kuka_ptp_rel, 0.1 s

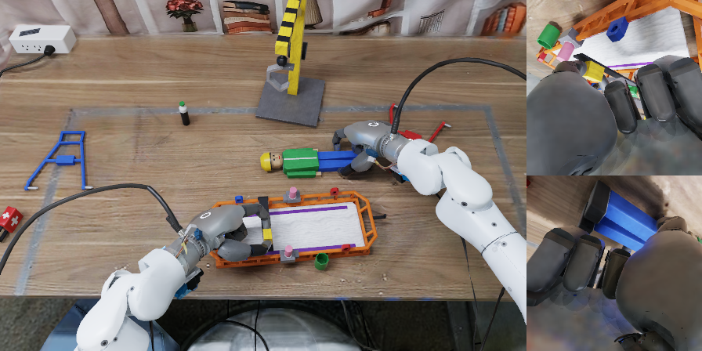R joints -39 -37 -30 -88 -41 0 27, 596 -150 12, -1 27 -96, -100 -2 0, 41, tips -37 -144 229, -34 -195 230, -10 -145 132, 11 -149 125, 27 -153 115. L joints 80 35 17 -129 34 17 -21, 386 22 80, -3 -71 -70, 99 9 -13, 22, tips -27 149 233, -27 180 234, -4 146 139, 19 148 135, 33 153 123. Camera 38 34 879, 52 -1 -86, -2 -100 0

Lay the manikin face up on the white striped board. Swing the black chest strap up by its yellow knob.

R: GRIP(0.0)
L: PTP_REL {A1 -3.12, A2 -0.48, A3 -0.06, A4 -0.71, A5 -1.61, A6 4.47, A7 -5.56}
L: GRIP(0.0)
